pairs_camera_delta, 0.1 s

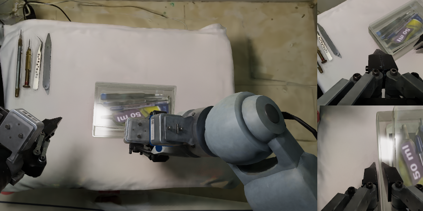R -57 69 661, -57 13 81, 2 -99 17, 9. L -171 26 543, 30 -39 87, 82 57 -3, 0. Camera 701, 8 -18 -98

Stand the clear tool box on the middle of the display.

R: position x=+3 y=-3 z=-18 rotation rx=-0.1 ry=+0.3 rz=+0.0 grip=-1 | L: position x=+0 y=+0 z=+0
